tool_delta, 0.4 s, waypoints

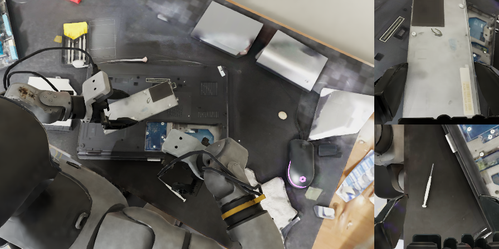R -3 691 108, -43 90 -2, 44 23 87, 81. L -129 680 249, 82 55 18, 34 -20 -92, 69. Camera 765, 0 95 30, 100 0 0

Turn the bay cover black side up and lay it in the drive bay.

R512517485496502490501 L525495491484521490489
